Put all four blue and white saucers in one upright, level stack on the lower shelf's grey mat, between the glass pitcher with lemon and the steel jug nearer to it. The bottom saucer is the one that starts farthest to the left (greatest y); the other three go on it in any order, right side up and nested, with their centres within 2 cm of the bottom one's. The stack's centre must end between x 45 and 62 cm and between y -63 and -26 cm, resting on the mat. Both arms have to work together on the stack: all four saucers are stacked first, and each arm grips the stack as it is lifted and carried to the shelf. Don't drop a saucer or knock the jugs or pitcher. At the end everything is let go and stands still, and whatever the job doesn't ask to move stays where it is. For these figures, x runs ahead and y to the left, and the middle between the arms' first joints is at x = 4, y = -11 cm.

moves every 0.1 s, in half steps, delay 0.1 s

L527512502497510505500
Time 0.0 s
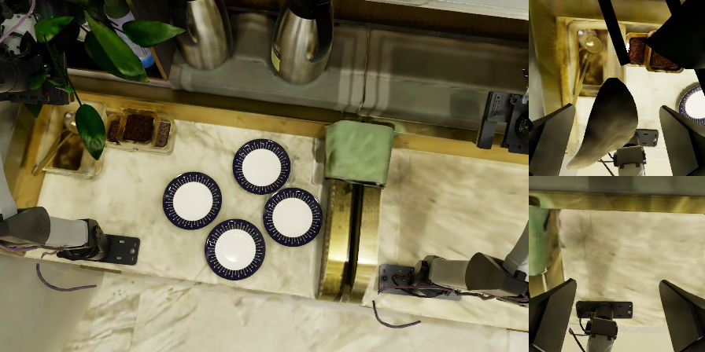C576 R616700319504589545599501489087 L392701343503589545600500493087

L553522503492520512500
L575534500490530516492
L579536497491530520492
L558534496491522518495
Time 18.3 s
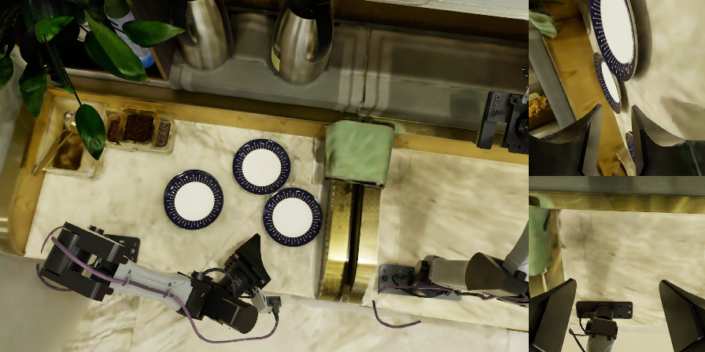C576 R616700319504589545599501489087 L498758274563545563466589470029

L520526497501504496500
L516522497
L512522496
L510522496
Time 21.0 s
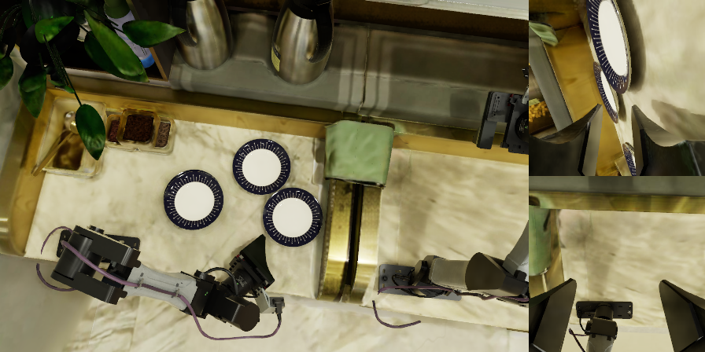C576 R616700319504589545599501489087 L500761274565543562468590472030

L514558502
L514546502
L516520501497502494500
L515522504
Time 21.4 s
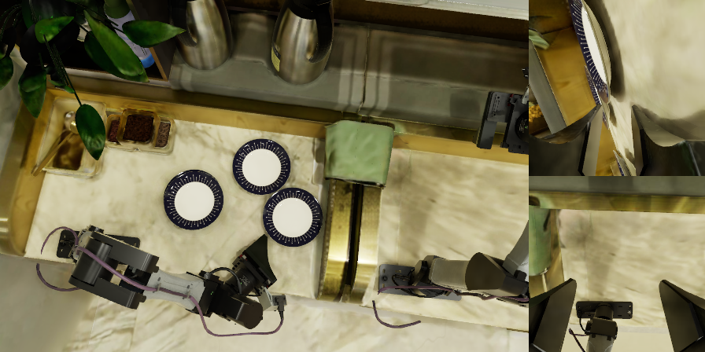C576 R616700319504589545599501489087 L502768275565541564468591473029

L518524509
L521524517497502505500
L526524520497502505500
L530522521495504507500
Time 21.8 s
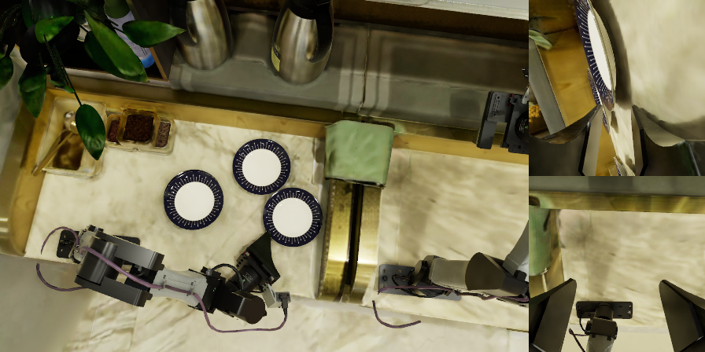C576 R616700319504589545599501489087 L504768278566539565471592474029

L529520517495506507500
L528520511495506509500
L521518503495506507500
L515520495495506507500
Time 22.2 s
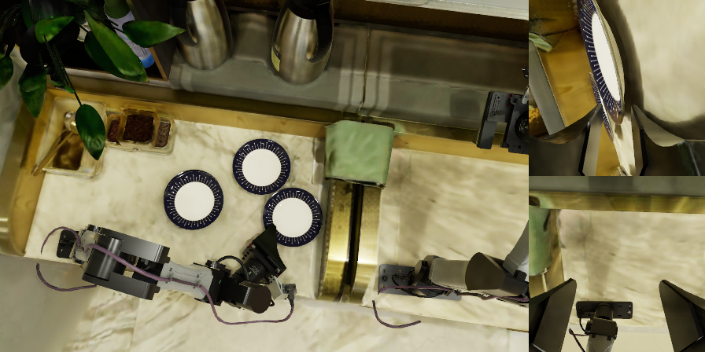C576 R616700319504589545599501489087 L508768282565539565471592474029

L511520492495506507470
L509520492495506507470
L509512494495504505486
L507508495494502503495
